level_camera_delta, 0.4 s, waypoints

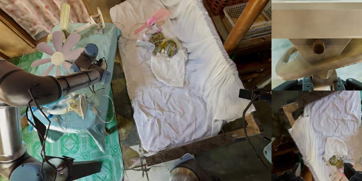R 362 525 193, 3 89 46, -99 -2 11, 88. L -418 1001 586, -43 89 13, -32 -1 -95, 33. Camera 1027, -6 92 38, 100 6 0

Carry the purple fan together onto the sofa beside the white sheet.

L522430497503500507467
